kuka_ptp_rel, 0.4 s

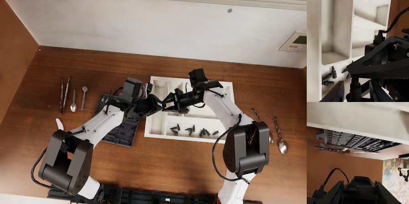R joints 17 119 92 -51 -54 96, 374 7 137, -13 82 -56, -97 -22 -10, 34. L joints -18 98 60 -10 42 -47, 370 17 141, 26 -79 -56, 9 -55 83, 28. Camera 58 35 845, 43 3 -90, 10 -99 2

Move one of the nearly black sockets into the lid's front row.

R: PTP_REL {A1 0.00, A2 0.00, A3 0.05, A4 0.00, A5 0.25, A6 0.00}
R: GRIP(27.8)
L: PTP_REL {A1 0.00, A2 0.03, A3 0.00, A4 -0.03, A5 -0.08, A6 0.00}
L: GRIP(8.7)
